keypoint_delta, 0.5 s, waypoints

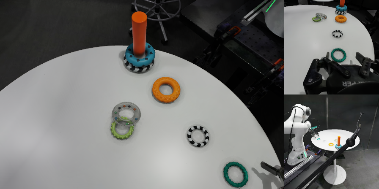R 269 530 38, -53 58 62, 74 -2 67, 88. Camera 573, 1 90 44, 100 -1 0

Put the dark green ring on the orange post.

R484529512496500494493504497
